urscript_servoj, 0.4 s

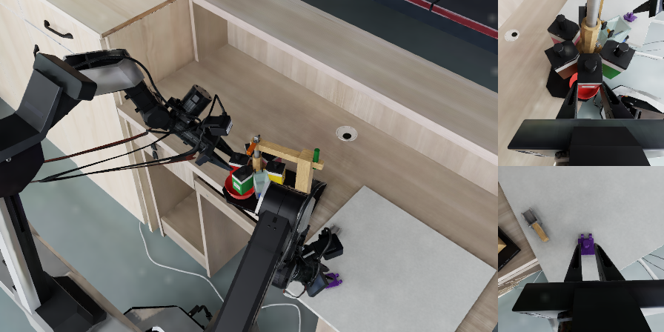R joints 15 142 -34 -64 -33 32, 395 -317 50, 62 -37 -69, -50 -86 1, 21. L joints -25 142 -79 -23 -30 31, 457 30 130, 32 -73 -60, -92 -40 0, 34. Camera -151 -547 1073, 50 43 -75, 65 -76 0
servoj([0.2593, 2.4829, -0.5971, -1.1144, -0.5800, 0.5558]) # right
rq_move(204) # right
servoj([-0.4292, 2.4728, -1.3868, -0.3945, -0.5256, 0.5480]) # left
rq_move(174) # left

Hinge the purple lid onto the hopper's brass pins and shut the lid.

servoj([0.2366, 2.5351, -0.6310, -1.1441, -0.5599, 0.5359]) # right
rq_move(201) # right
rq_move(255) # left
